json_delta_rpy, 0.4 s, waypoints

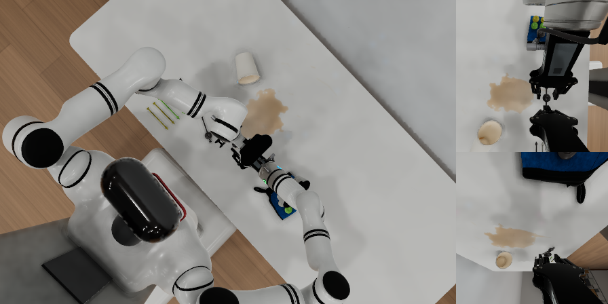R 290 -31 76, 3 73 -68, -100 4 0, 37. L 290 17 63, 0 1 -100, -100 3 0, 2. Camera 197 -74 1321, 5 5 -100, 69 -72 0

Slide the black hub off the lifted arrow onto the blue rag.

{"right": {"position": {"x": 0.5, "y": 13.0, "z": -10.4}, "rotation": {"roll": 0.4, "pitch": -0.4, "yaw": 0.5}, "grip": 0.20}, "left": {"position": {"x": 0.1, "y": -0.1, "z": 0.0}, "rotation": {"roll": 0.0, "pitch": 0.1, "yaw": 0.1}, "grip": 0.00}}
